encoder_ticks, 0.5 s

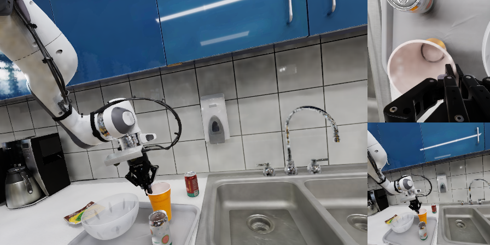R joints 2 5 -6 -133 -14 137 2, 504 -67 130, -3 -17 -98, -3 98 -17, 8. Camera -64 -371 430, 97 23 -11, 21 -97 -15
2067,2100,1982,530,1891,3603,2068,8

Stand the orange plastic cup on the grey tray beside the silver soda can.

2066,2113,1977,500,1879,3663,2099,32
